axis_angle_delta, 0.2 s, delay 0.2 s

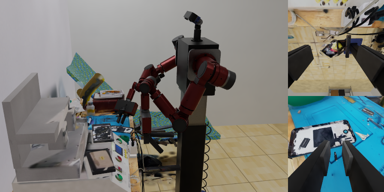R 494 4 39, 39 59 -71, 83 -55 0, 20. L 370 429 139, -2 -2 -100, -1 -100 2, 78. Camera 517 1776 864, -10 -93 -34, -99 10 0

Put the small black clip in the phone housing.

right position: -0.1 0.0 -1.3; rotation: -0.01 -0.06 1.00 0.5; gripper: 1.8
